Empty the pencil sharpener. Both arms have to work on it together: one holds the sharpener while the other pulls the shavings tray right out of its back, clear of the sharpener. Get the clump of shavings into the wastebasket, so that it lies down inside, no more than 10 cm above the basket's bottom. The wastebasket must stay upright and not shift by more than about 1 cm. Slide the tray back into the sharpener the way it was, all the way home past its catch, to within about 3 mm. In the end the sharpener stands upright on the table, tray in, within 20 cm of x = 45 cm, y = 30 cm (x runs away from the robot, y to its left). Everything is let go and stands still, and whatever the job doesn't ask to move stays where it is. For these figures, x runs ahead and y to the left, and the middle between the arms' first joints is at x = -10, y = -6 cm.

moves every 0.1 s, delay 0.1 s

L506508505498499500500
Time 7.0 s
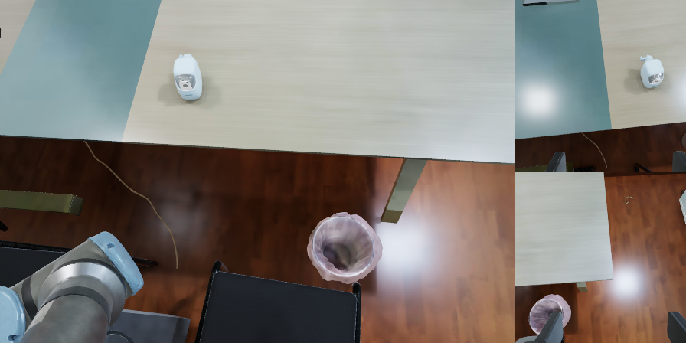C566 R635584303510588547599497485088 L394586342508589545598500482087

L511516511497499500500
L521530521494497500500
L525538526493497501500
L532547532491496501500
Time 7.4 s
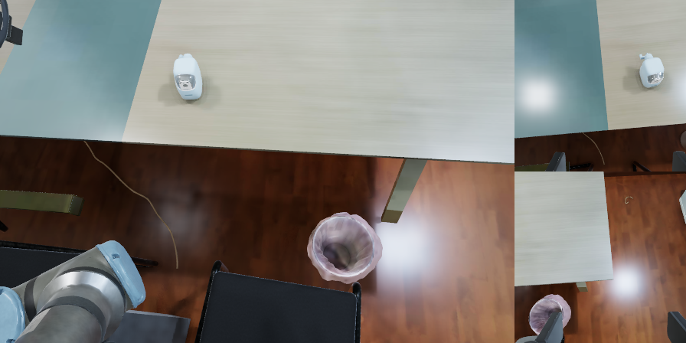C566 R635584303510588547599497485088 L399593347507591541599499484087

L534550533490496501500
L536552535490495500500
L536552535490495501500
L536551536490495501500
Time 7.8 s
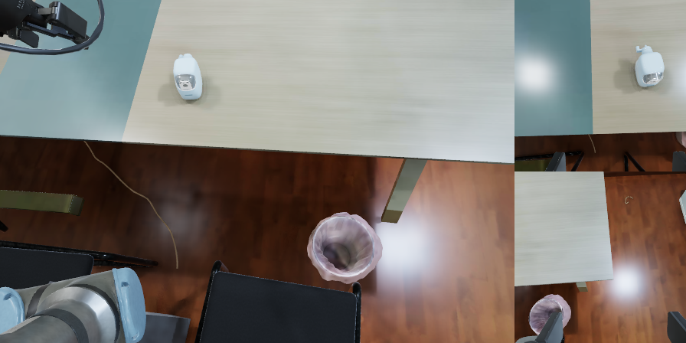C566 R635584303510588547599497485088 L413614360504596528600499491087

L536551536490496501500
L536551536490496501500
L536552536490495501500
L536552536490495501500
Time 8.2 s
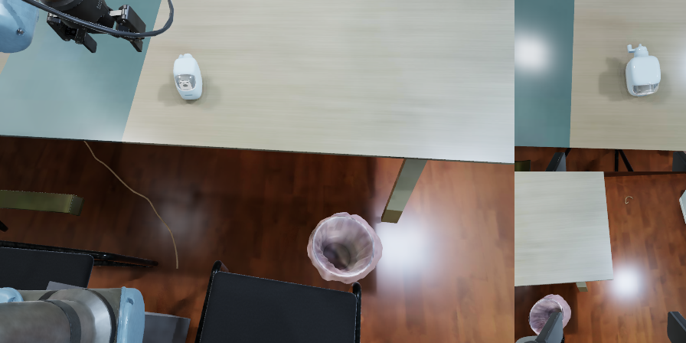C566 R635584303510588547599497485088 L426632374501599516600499496087

L536552536490495500500
L533547533491496501500
L529542529491496501500
L521531521494497501500
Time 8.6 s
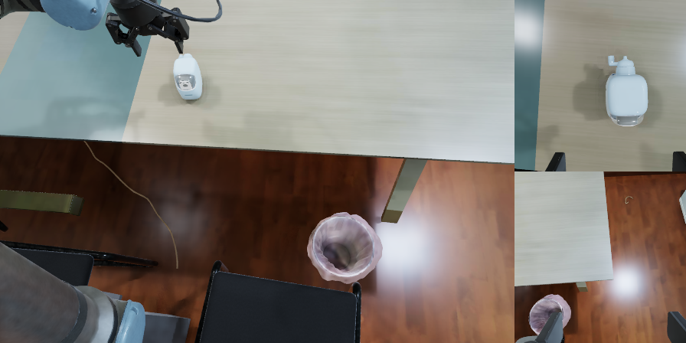C566 R635584303510588547599497485088 L438650386500600504600500502087

L516524516495498500500
L509512507
L504505503
hold
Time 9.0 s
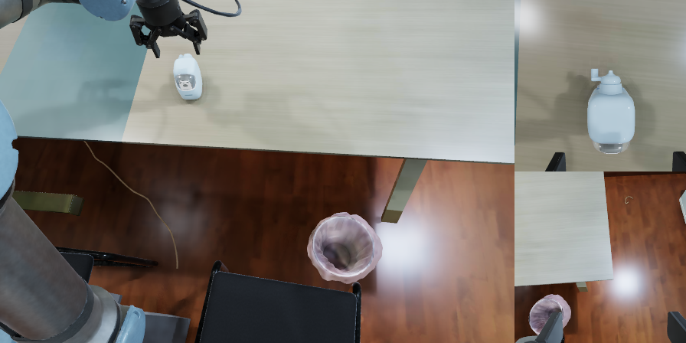C566 R635584303510588547599497485088 L442656390500600500600500504087

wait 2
L499510503
L497521505
L496537507500501500500
L496545506
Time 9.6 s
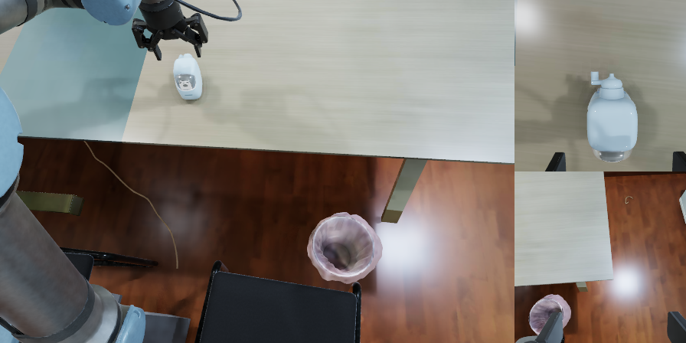C566 R635584303510588547599497485088 L441662391500600500600500504087

L497544504
L498538502
L499530500
L500526500
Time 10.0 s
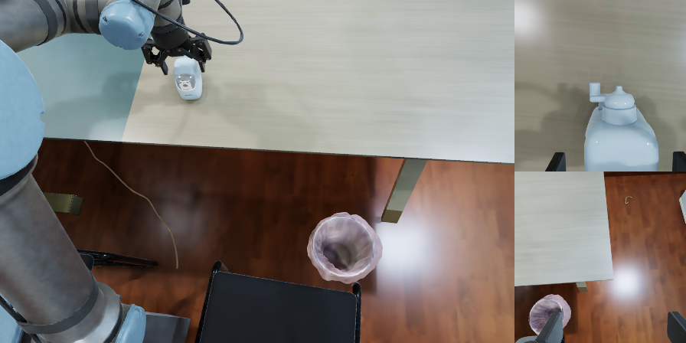C566 R635584303510588547599497485088 L441676392500600500600500503087

L500515500500500500460
L500507500500500500460
L500501500500500500460
L500501500500500500460
